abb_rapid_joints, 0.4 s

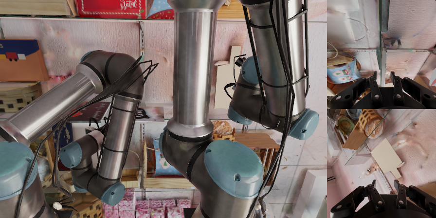R joints 31 -92 149 -223 -56 22, 468 -460 250, 89 -40 -21, 45 74 50, 62. L joints 54 -22 134 -292 -85 90, 506 50 8, 85 -52 0, 0 0 100, 47. Camera -342 -67 418, 93 -5 -38, -4 -100 2
T_ROB_R: MoveAbsJ [31.1,-91.8,149.0,-222.7,-55.9,22.4], vmax, fine, tool0;
T_ROB_R: g_MoveTo 61.7;
T_ROB_L: MoveAbsJ [53.5,-21.9,134.1,-292.1,-85.1,90.3], vmax, fine, tool0;
T_ROB_L: g_MoveTo 47.1;

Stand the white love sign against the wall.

T_ROB_R: g_MoveTo 61.6;
T_ROB_L: MoveAbsJ [54.1,-23.8,130.7,-286.8,-85.7,90.1], vmax, fine, tool0;
T_ROB_L: g_MoveTo 39.1;
